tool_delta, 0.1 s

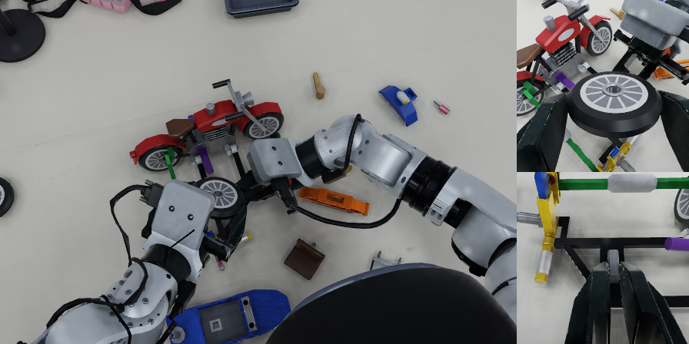R -26 649 205, -83 50 -26, -32 -4 95, 8. L -50 563 170, 39 50 77, 90 0 -45, 64. Camera 684, 0 94 34, 100 0 0

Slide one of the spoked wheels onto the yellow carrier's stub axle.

R500500500500500500492 L505501495498500504488
